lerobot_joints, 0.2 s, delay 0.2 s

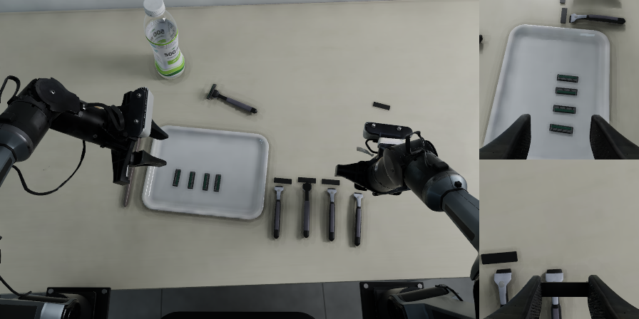R joints 10 85 -37 -6 39 25, 243 -277 70, 17 -5 -98, -19 -98 2, 37. L joints -5 95 -60 -43 66 106, 283 133 167, -1 -62 -78, -100 3 -2, 48. Camera -6 -13 863, 36 0 -93, -2 -100 -1
{"right_j1.pos": 9.7, "right_j2.pos": 85.1, "right_j3.pos": -36.6, "right_j4.pos": -5.6, "right_j5.pos": 39.3, "right_j6.pos": 24.9, "right_grip.pos": 38, "left_j1.pos": -5.1, "left_j2.pos": 94.8, "left_j3.pos": -60.3, "left_j4.pos": -43.4, "left_j5.pos": 66.0, "left_j6.pos": 106.1, "left_grip.pos": 48}

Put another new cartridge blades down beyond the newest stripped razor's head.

{"right_j1.pos": 11.2, "right_j2.pos": 82.8, "right_j3.pos": -36.1, "right_j4.pos": -4.9, "right_j5.pos": 39.4, "right_j6.pos": 22.6, "right_grip.pos": 0, "left_j1.pos": -5.1, "left_j2.pos": 94.8, "left_j3.pos": -60.3, "left_j4.pos": -43.4, "left_j5.pos": 66.0, "left_j6.pos": 106.1, "left_grip.pos": 48}
